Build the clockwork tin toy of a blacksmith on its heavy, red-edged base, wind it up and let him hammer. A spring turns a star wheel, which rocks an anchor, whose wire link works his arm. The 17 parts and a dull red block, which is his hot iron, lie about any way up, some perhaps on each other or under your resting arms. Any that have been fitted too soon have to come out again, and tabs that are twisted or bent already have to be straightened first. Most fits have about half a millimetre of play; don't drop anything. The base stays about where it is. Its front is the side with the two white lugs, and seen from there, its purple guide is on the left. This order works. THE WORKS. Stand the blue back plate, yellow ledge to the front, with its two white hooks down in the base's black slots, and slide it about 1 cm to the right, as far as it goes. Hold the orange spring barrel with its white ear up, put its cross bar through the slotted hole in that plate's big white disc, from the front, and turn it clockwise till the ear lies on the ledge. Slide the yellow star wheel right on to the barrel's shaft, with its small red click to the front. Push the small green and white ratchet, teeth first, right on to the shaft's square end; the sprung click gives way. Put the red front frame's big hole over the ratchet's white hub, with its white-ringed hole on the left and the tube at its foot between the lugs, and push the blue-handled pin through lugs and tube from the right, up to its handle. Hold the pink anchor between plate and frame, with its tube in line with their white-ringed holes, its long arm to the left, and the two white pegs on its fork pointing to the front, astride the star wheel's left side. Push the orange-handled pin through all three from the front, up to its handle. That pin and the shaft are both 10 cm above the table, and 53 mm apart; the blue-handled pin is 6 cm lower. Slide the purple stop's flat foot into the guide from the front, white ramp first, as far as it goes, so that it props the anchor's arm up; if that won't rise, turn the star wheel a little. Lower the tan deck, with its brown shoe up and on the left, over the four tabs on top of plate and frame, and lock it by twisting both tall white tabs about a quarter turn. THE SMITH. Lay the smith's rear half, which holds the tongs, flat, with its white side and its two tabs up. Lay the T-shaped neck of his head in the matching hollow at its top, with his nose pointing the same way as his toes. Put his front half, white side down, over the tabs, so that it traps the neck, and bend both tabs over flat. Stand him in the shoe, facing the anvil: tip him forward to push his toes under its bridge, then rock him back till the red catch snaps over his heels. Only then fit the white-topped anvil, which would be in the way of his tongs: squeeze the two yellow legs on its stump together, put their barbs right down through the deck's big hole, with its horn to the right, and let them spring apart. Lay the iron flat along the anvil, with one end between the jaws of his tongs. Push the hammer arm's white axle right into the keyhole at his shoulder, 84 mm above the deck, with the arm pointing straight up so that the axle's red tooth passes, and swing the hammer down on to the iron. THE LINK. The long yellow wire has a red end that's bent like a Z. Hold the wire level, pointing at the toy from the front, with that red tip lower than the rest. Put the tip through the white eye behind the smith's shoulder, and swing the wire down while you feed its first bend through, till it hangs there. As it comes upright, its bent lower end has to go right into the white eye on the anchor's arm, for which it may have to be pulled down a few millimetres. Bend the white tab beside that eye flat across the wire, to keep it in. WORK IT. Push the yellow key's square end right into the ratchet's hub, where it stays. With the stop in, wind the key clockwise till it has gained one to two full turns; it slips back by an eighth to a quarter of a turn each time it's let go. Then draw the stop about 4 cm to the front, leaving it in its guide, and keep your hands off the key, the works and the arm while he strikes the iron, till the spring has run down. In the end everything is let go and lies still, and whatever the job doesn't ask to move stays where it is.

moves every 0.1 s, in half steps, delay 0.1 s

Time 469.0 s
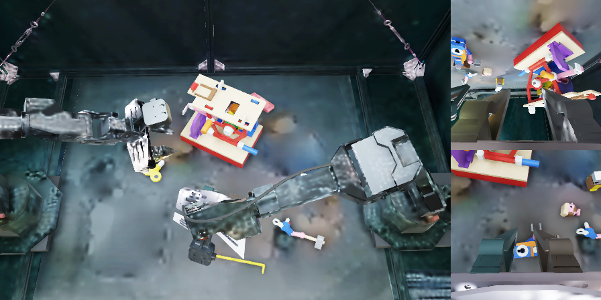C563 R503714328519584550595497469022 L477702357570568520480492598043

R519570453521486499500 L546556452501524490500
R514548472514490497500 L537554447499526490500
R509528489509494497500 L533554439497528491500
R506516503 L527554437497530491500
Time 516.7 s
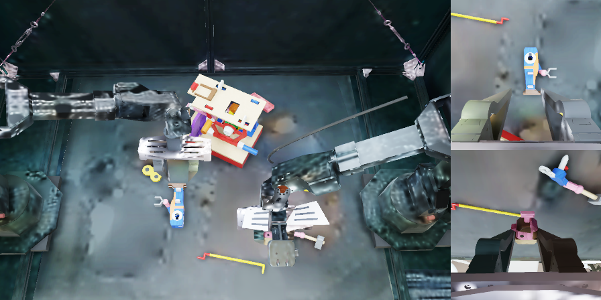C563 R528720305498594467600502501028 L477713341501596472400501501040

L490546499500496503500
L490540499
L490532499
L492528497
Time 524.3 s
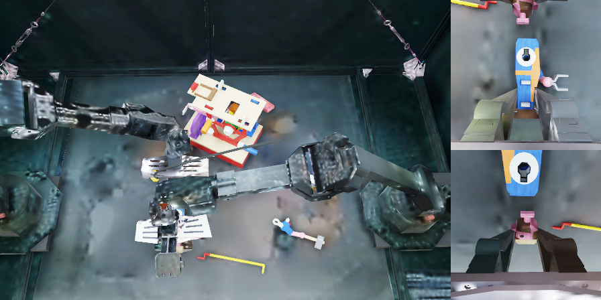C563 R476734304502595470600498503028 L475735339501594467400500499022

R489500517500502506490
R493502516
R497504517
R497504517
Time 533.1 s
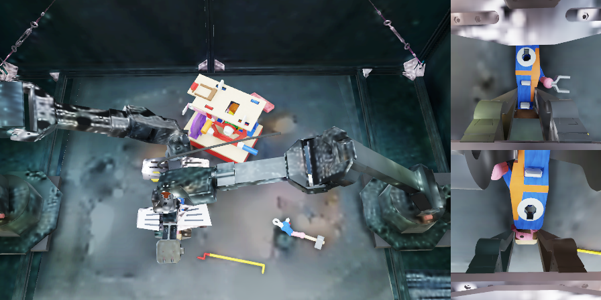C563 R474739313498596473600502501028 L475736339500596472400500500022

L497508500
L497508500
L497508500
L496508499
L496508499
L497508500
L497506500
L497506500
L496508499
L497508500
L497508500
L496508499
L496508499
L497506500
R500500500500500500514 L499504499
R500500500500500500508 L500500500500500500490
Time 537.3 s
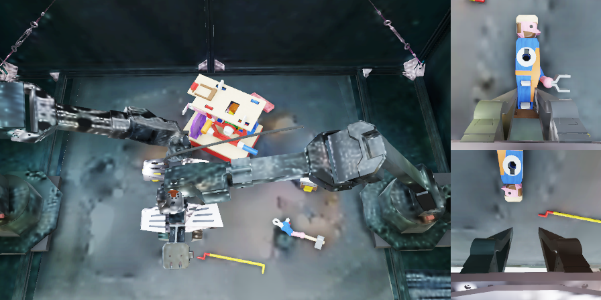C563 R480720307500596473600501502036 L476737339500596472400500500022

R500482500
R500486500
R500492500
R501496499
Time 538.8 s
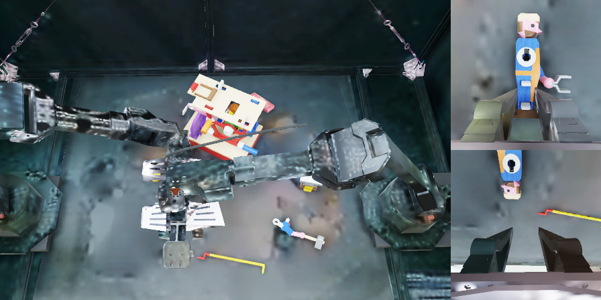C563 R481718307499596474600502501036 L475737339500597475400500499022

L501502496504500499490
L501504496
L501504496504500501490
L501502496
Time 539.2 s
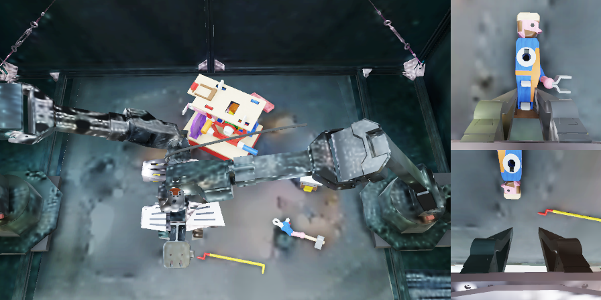C563 R480718307499596473600502501036 L475737339500597476400500500022

L501504496
L503504497
L501504496
L503502497
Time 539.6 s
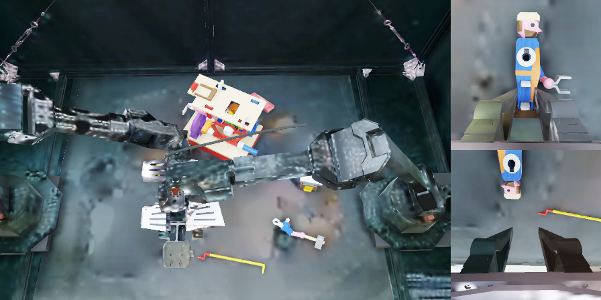C563 R480718307498596473600502501036 L475737339500597477400500499022

L501502496
hold
hold
hold
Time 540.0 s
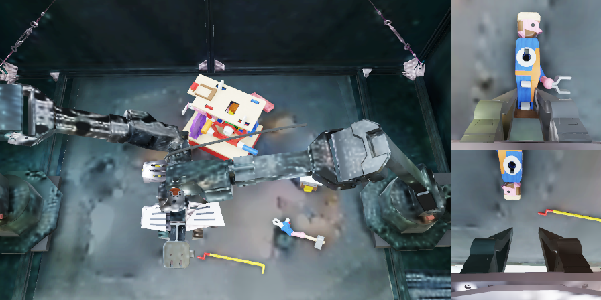C563 R480718307499596473600502501036 L476737339500598478400500500022

hold
L500500500500500500514
L500498500500500500510
L500498500500500500508
L501494501
L501496504
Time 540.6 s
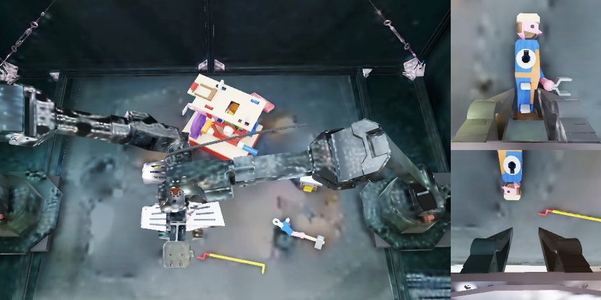C563 R480718307499596473600502501036 L476737338499597478400499500031

L500496503
L500494503
L500496503
L501496504
L501496504
L501496504
L503496503
L503496503
L503496503
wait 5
R520472472500512503500 L500470506500500500514
R543442444501522507500 L500442511500500500514
R553430431501524510500 L498446513501508499509
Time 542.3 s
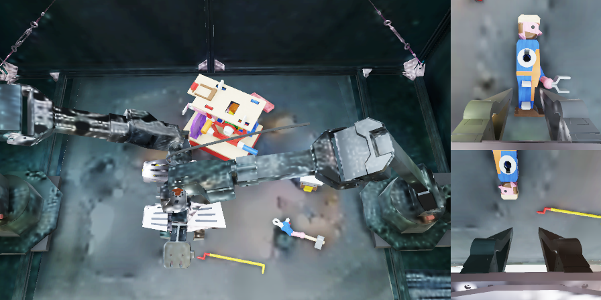C563 R482716306497596474600502495036 L476734339500597478400500501040

R554436433501518510500 L499466507503514497500
R551448447500518508500 L499480501503520497500
R533468471500514506500 L500488500501514499500
R534472475500514506500 L500496497503518497500
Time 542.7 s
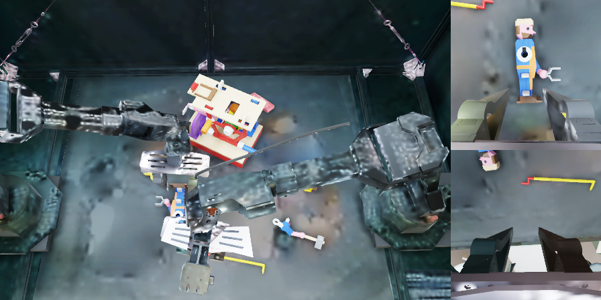C563 R491705294488596475598508483036 L476728341500598479400501507045

R545472472499516504500 L500500497503524497500
R554460461499518507500 L499500496504528496500
R538474468499512504500 L499502493503520497500
R543476472497512506500 L500502492503522497500
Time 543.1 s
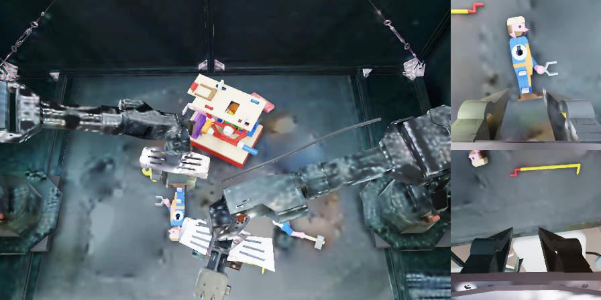C563 R499698289482595476595511472036 L475727341499598481402503519045

R551478475496516507500 L499504490503526497500
R561470471494520508500 L499504487503530497500
R544482473497512506500 L500504489501522499500
R547488476496510504500 L500504489503522497500
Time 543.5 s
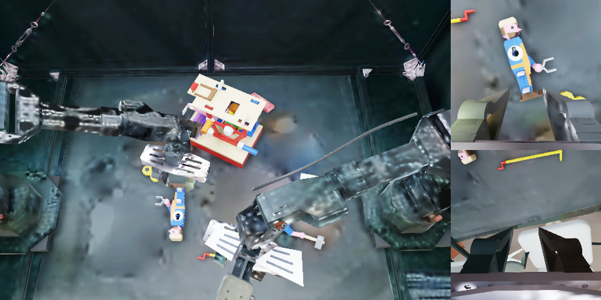C563 R506693286476594475592514462036 L476727341499598482405504531045

R555488479493516504500 L500504492503526497500
R567482479490520507500 L499504490503530497500
R548490481494512506500 L499504490503522497500
R550496485493510504500 L499504490503522497500
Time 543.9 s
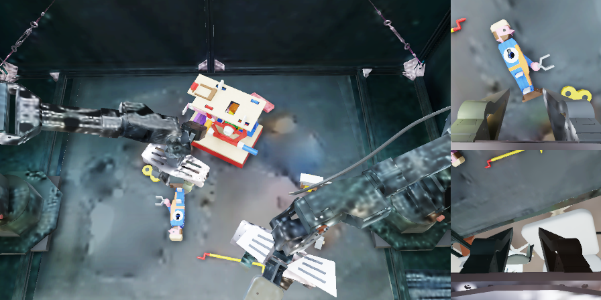C563 R518687281468591473586516452036 L476727341498599484411506544045

R558498488490514504500 L499502490503526497500
R569494485487518504500 L497504489503530497500
R550502485491512503500 L496506487501522499500
R551506489490512501500 L497504489503522497500
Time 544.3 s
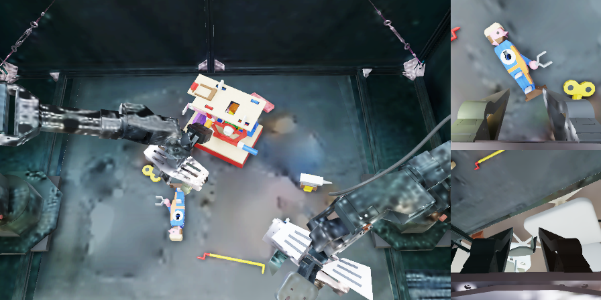C563 R529684279462587470580515443036 L476727341499599485417507556045

R559510495487516501500 L496506490504528499500
R564508493486516503500 L494508489503530500500
R565512492486512503500 L493508487503532500500
R557518495487510501500 L494508489503532500500
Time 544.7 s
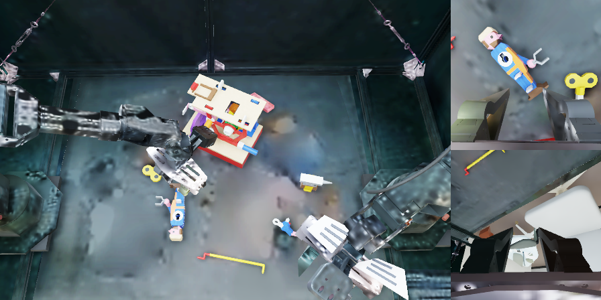C563 R540682278456583465574511433036 L476727340499599487427508568045

R548520498489510500500 L494508489503530500500
R528520497493506499500 L494508489503520500500
R521520499496504499500 L494508489503518500500
R518522499496504499500 L496506490503518500500
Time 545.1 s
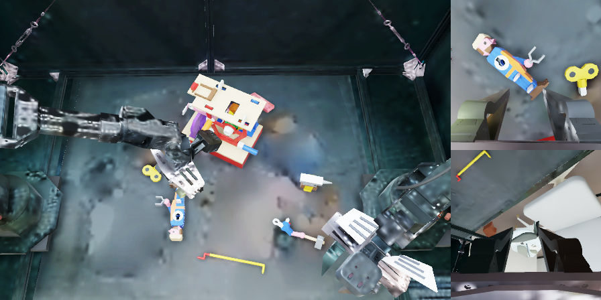C563 R549682278453579461570506428036 L476727340498599489437508577045

R518522496497504497500 L496506490503518500500
R514520494497504497500 L496506490503516500500
R511522497 L494506489501516501500
R510522496500502497500 L494506489500514500500
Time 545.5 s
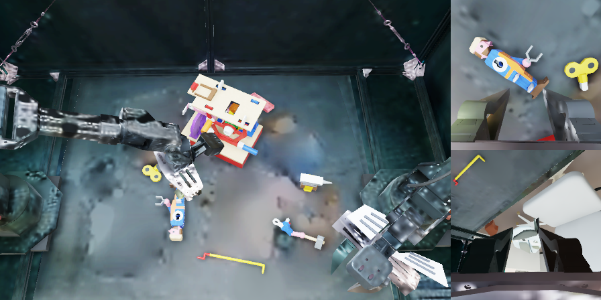C563 R553683279451577458567503426036 L476727340498600491443507582045

R507520496500502497500 L493506490500514500500
R503518494 L493506490503524500500
R497520494 L494506489504536499500
R494520494506500497500 L494506489504544499500
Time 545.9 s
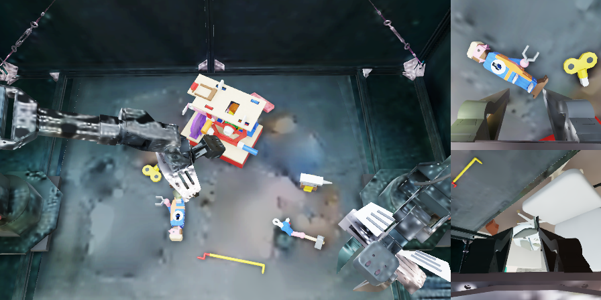C563 R555683279450575457566501425036 L476727340499600492452507588045

R493518496506500497500 L496506487506546500500
R494520494506498497500 L496506487506546500500
R493518496506498497500 L496506487506546500500
R493516496 L497506489506544500500
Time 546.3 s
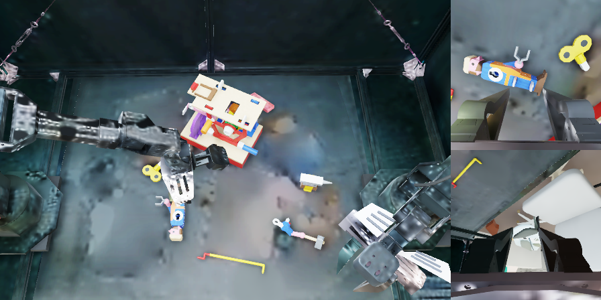C563 R555683279450576457566501425036 L476727339498600495478504597045

R497510497 L497506489506544500500
R499504499 L494506489503530500500
L493506490501514501500
L494506491500506500500
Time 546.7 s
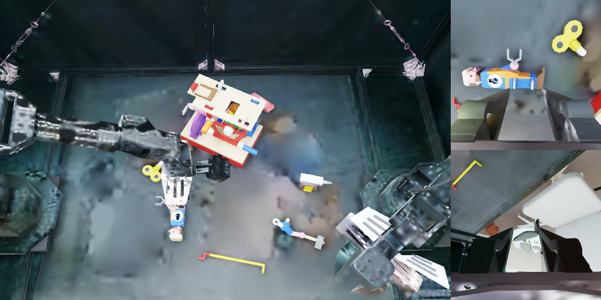C563 R554685278451577458566502425036 L476727339499600498498502600045

L494506491
L494508491
L494506491
L496506490
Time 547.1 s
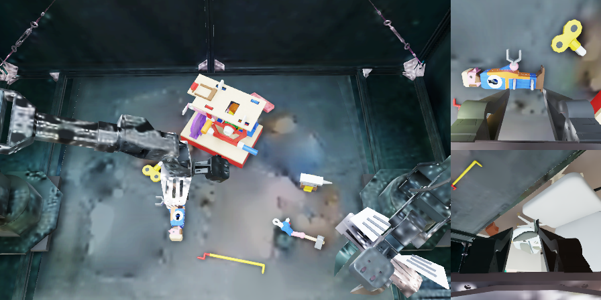C563 R554685278451577459566502425036 L476727338499600498499502600045

L497504494
hold
hold
hold
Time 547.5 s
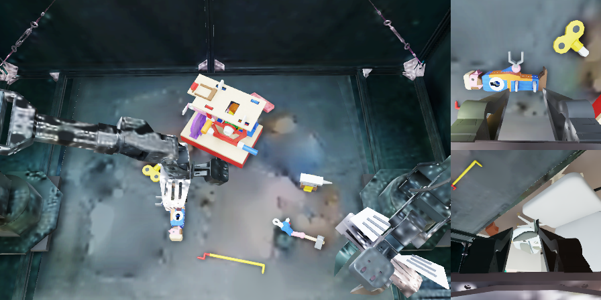C563 R554685278451577458566502425036 L476728338499600498500502600045

hold
L500506500
L500514500
L501516499
L499520499
L497526500
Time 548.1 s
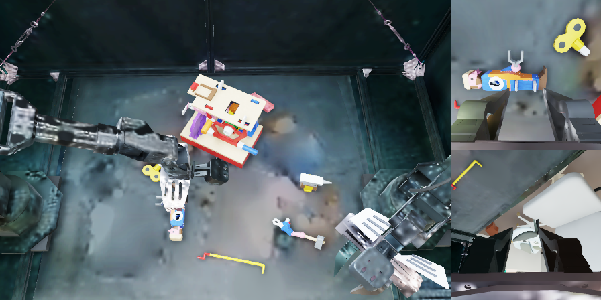C563 R554685278451577458566502425036 L476728338500600498500502600045

L497526500
L497522500
L497516500
L496514499
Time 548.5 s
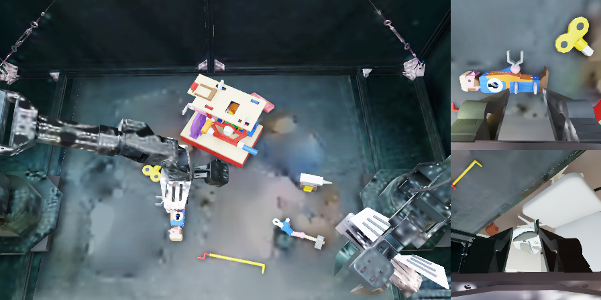C563 R554685278451577458566502425036 L476730338500600498500502600045

L496514499
L497512500
L497512500
L497508500
L499504501
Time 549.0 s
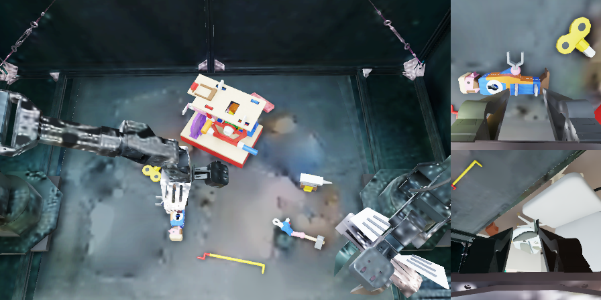C563 R554685278451577459566502425036 L476731337499600498500502600045

hold
hold
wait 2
L500502500501498501470
L499502501501498501470
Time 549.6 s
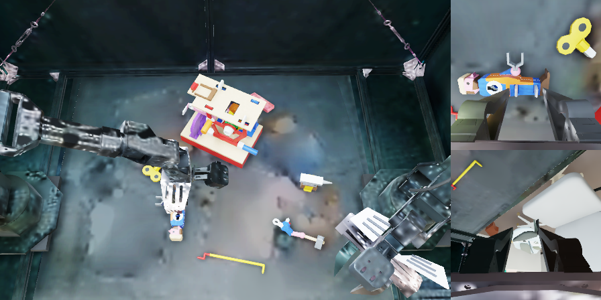C563 R554685278451577459566502425036 L476732337499600498500502600040

L500502500501500501482
hold
hold
L501502499
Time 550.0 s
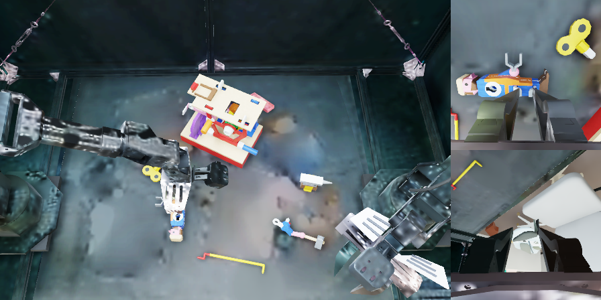C563 R554685278451577459566502425036 L475732338498600499500501600016

L500506497
L500508500
L499512499
L499514499499500501500
L496516499
L493518499499500504500
